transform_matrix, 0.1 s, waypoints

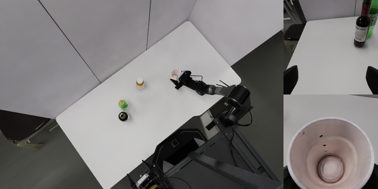R 411 -205 80, 78 19 -60, 24 -97 0, 63. L 114 334 253, 85 14 -51, 7 -99 -15, 99. Camera 257 195 1397, 14 -11 -98, -60 -80 0
right matrix: 0.582 0.238 0.777 0.411 0.141 -0.971 0.191 -0.205 0.801 -0.001 -0.599 0.080; gripper: 0.063
left matrix: 0.526 0.067 0.848 0.114 -0.094 -0.986 0.137 0.334 0.845 -0.152 -0.512 0.253; gripper: 0.099

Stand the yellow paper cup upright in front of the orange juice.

right matrix: 0.580 0.248 0.776 0.412 0.146 -0.969 0.201 -0.202 0.801 -0.003 -0.598 0.084; gripper: 0.062
